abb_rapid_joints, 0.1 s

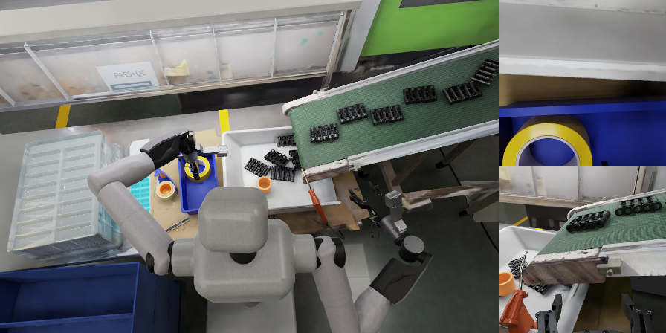R joints -48 16 71 -121 39 20 66, 263 -426 274, 90 36 -24, 37 -93 0, 70. L joints -96 43 118 -89 -32 46 -57, 441 219 82, -2 0 -100, -99 -15 2, 32. Camera -179 -27 1287, 48 1 -88, -2 -100 -2
T_ROB_R: MoveAbsJ [-47.8,16.3,70.7,-120.7,39.2,20.4,66.1], vmax, fine, tool0;
T_ROB_R: g_MoveTo 70.4;
T_ROB_L: MoveAbsJ [-96.2,43.0,117.7,-88.6,-32.4,45.6,-57.2], vmax, fine, tool0;
T_ROB_L: g_MoveTo 31.9;

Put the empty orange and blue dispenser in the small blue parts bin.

T_ROB_L: MoveAbsJ [-103.2,42.4,117.5,-91.8,-31.3,46.1,-62.8], vmax, fine, tool0;
T_ROB_L: g_MoveTo 31.8;
